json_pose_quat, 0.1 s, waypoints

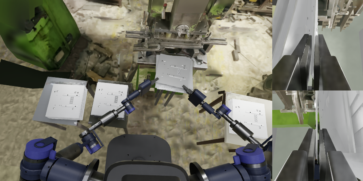R 564 -321 198, 71 70 -4, -5 0 -100, 3. L 620 -114 198, 63 -78 -5, 5 -2 100, 4. Camera 71 50 1347, 36 0 -93, 3 -100 2
{"right": {"position": [0.564, -0.321, 0.198], "rotation": [0.643, -0.661, 0.290, -0.257], "gripper": 0.003}, "left": {"position": [0.620, -0.114, 0.198], "rotation": [0.653, 0.680, 0.250, 0.222], "gripper": 0.004}}

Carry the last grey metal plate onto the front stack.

{"right": {"position": [0.567, -0.321, 0.202], "rotation": [0.618, -0.677, 0.304, -0.259], "gripper": 0.030}, "left": {"position": [0.625, -0.115, 0.202], "rotation": [0.631, 0.700, 0.254, 0.218], "gripper": 0.030}}
